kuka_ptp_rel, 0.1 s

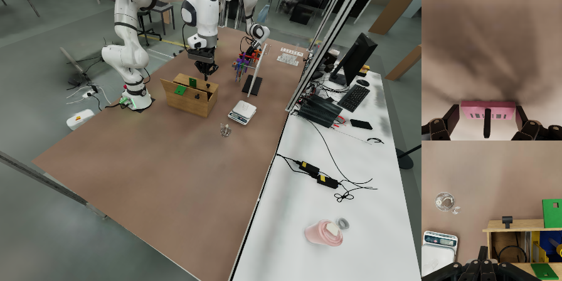R joints -69 -40 64 -123 37 101 66, 475 -433 331, 2 1 -100, -99 -11 -2, 0. L joints -18 29 16 -126 -50 118 -24, 430 389 12, -33 -58 -74, 87 -49 0, 76. Camera 847 -1159 868, -23 55 -81, 88 47 7

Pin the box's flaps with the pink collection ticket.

R: PTP_REL {A1 -0.44, A2 0.56, A3 0.84, A4 -1.32, A5 0.17, A6 1.80, A7 -0.57}
L: PTP_REL {A1 0.11, A2 0.05, A3 -0.02, A4 0.06, A5 -0.12, A6 -0.19, A7 0.18}
L: GRIP(35.2)
